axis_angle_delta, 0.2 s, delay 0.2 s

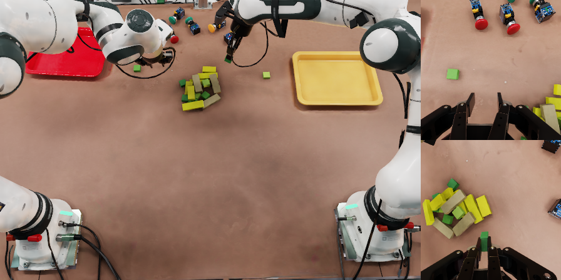R 595 -98 99, -18 27 -94, 88 -38 -28, 14. L 568 188 90, 34 3 -94, 9 -100 0, 43. Camera -179 -14 1016, 41 0 -91, -2 -100 -1

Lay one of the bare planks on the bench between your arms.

right position: 1.7 -5.2 0.4; rotation: 0.35 0.59 -0.73 21.2; gripper: 0.0
left position: -0.8 -7.4 0.1; rotation: -0.08 0.76 0.64 5.6; gripper: 4.3
